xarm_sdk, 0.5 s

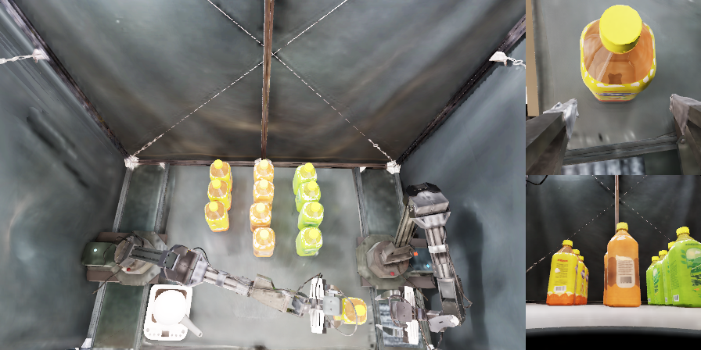R -184 -369 205, 6 64 -77, 99 -11 -1, 68. L -173 -252 205, -6 -87 -49, 100 -7 0, 69. Camera -214 13 1251, 43 -1 -90, 1 -100 2
right.set_servo_cartesian([-184.4, -369.2, 204.8, -179.4, -39.7, 83.6])
right.set_gripper_position(839)
left.set_servo_cartesian([-172.7, -251.5, 204.6, 179.5, 60.5, 85.4])
left.set_gripper_position(850)

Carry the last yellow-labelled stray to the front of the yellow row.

right.set_servo_cartesian([-183.7, -358.2, 144.3, -179.5, -39.7, 83.0])
right.set_gripper_position(849)
left.set_servo_cartesian([-172.8, -258.9, 131.8, 179.6, 59.8, 85.9])
